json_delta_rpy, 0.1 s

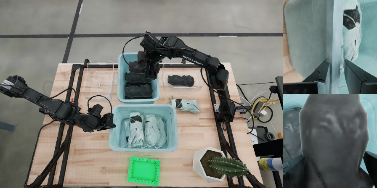R 231 1 212, 15 47 -87, 99 0 17, 62. L -88 159 174, 0 -70 -72, 0 -72 70, 15. Camera -260 7 934, 41 1 -91, 0 -100 -1

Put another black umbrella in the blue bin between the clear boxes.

{"right": {"position": {"x": 2.5, "y": 7.5, "z": -12.6}, "rotation": {"roll": -1.0, "pitch": 0.1, "yaw": 0.1}, "grip": 0.27}, "left": {"grip": 0.00}}
